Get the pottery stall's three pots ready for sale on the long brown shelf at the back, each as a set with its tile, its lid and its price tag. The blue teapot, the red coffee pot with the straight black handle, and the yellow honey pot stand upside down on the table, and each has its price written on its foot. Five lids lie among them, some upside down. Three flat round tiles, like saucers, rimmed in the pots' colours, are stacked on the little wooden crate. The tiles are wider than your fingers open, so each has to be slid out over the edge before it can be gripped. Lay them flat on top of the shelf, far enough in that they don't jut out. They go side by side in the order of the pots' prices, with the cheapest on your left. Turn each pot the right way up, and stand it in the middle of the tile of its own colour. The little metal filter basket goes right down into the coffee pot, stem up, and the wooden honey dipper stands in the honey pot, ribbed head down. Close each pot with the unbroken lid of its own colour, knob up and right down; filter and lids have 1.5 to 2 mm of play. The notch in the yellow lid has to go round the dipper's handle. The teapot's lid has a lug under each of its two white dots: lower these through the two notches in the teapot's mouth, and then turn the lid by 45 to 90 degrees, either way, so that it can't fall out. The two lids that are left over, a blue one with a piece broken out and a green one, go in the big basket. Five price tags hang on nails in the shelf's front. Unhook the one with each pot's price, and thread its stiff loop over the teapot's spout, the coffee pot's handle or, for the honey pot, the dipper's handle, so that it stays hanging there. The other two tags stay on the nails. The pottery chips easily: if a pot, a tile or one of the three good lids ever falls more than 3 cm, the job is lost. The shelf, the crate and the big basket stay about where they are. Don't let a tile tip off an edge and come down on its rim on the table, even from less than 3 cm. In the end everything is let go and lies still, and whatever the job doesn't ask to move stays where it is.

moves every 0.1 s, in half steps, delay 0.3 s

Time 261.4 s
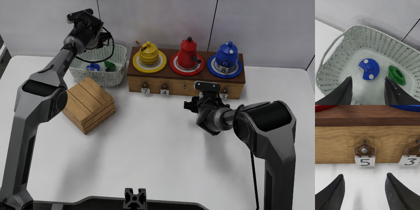C552 R533707420506555584600503491045 L439684460475584548590503543034

hold
R503506512
R506512522500502500500
R507520533
R508522537
R509522535
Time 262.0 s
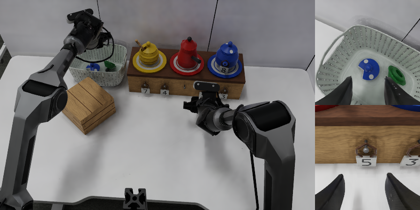C552 R533707421505555584600502492045 L439684460475584548590503543034

R508516525
R508512519500502502500
R506512518
R506512518
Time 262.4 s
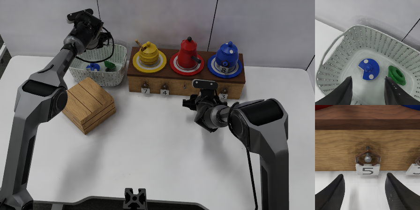C552 R533711427506554584600502491045 L439684460475584548590503543034

R506510520
R507508515
R507508513
R507510513
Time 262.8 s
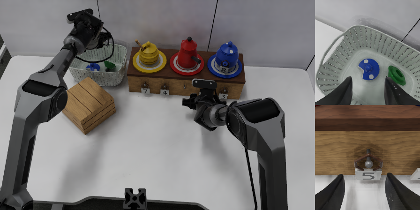C552 R533713429506554584600502491045 L439684460475584548590503543034

R505508512
R505506508
R504504504
R504502502
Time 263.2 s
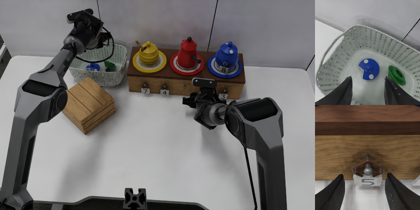C552 R533714431507553584600502491045 L439684460475584548590503543034

R504502502
R504502502
hold
hold
